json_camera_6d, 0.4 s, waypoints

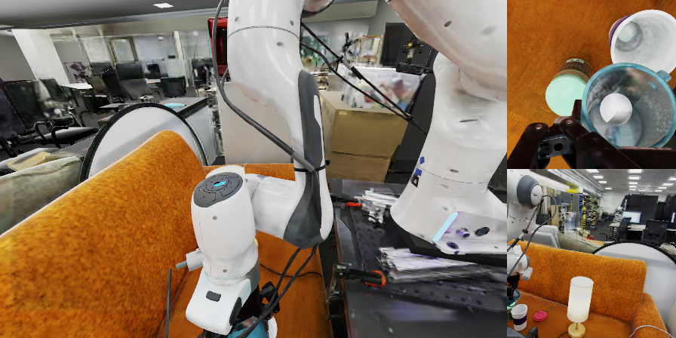R -14 336 406, 10 92 38, 92 -23 32, 80. Camera 718, -4 -89 -46
{"arm": {"position": [-0.014, 0.336, 0.406], "rotation": [-0.377, -0.323, 0.868, 0.921, -0.229, 0.315], "gripper": 0.080}}

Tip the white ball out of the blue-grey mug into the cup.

{"arm": {"position": [0.037, 0.349, 0.401], "rotation": [-0.313, 0.055, 0.948, 0.926, -0.206, 0.318], "gripper": 0.040}}
